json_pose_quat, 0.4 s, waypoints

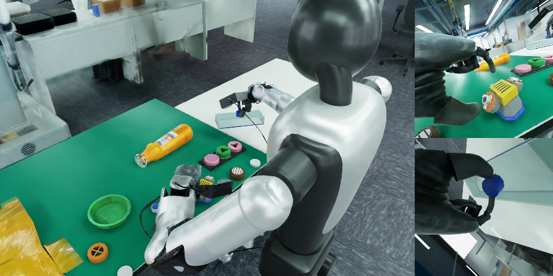R 542 -424 114, 0 0 -100, 83 -56 0, 32, tips 50 122 95, 38 139 133, 23 110 67, 1 114 69, -21 114 67. L 372 46 99, 16 -34 -93, -74 58 -34, 68, tips 68 -91 133, 74 -150 141, 47 -101 73, 25 -111 71, 5 -114 70. Camera -179 653 886, 53 -62 -58, -76 -65 0
{"right": {"position": [0.542, -0.424, 0.114], "rotation": [0.002, 0.884, 0.468, 0.001], "gripper": 0.032, "thumb": [0.050, 0.122, 0.095], "index": [0.038, 0.139, 0.133], "middle": [0.023, 0.110, 0.067], "ring": [0.001, 0.114, 0.069], "little": [-0.021, 0.114, 0.067]}, "left": {"position": [0.372, 0.046, 0.099], "rotation": [0.000, 0.418, -0.888, 0.193], "gripper": 0.068, "thumb": [0.068, -0.091, 0.133], "index": [0.074, -0.150, 0.141], "middle": [0.047, -0.101, 0.073], "ring": [0.025, -0.111, 0.071], "little": [0.005, -0.114, 0.070]}}

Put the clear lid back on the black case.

{"right": {"position": [0.507, -0.276, 0.109], "rotation": [0.023, 0.770, 0.637, 0.005], "gripper": 0.030}, "left": {"gripper": 0.066, "thumb": [0.068, -0.090, 0.133]}}
